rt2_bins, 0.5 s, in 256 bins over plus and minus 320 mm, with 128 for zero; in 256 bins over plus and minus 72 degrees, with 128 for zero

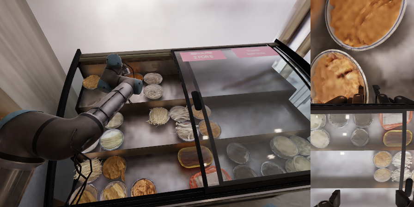R 373 -471 616, 47 -1 -88, 1 100 -1, 87. L 956 229 237, 42 15 -90, -84 -31 -45, 17. Camera 135 52 923, 67 -8 -74, -12 -99 0

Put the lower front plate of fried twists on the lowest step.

0 128 128 128 128 128 128 0 125 128 137 128 128 128 254
